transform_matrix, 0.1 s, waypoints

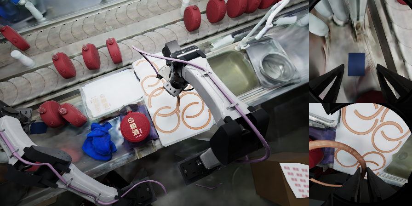R 338 -180 170, 0 -1 -100, 38 -92 1, 13. L 489 528 76, 18 43 -88, 96 -28 6, 73. Camera 151 -3 764, 27 -11 -96, -39 -92 0
right matrix: 0.924 0.383 0.005 0.338 0.383 -0.924 -0.006 -0.180 0.002 0.007 -1.000 0.170; gripper: 0.013
left matrix: 0.222 0.958 0.182 0.489 0.856 -0.281 0.435 0.528 0.468 0.059 -0.882 0.076; gripper: 0.073

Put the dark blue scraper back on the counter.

right matrix: 0.926 0.378 0.005 0.337 0.378 -0.926 0.005 -0.180 0.006 -0.003 -1.000 0.169; gripper: 0.010
left matrix: 0.248 0.960 0.129 0.481 0.870 -0.280 0.405 0.528 0.425 0.011 -0.905 0.046; gripper: 0.074
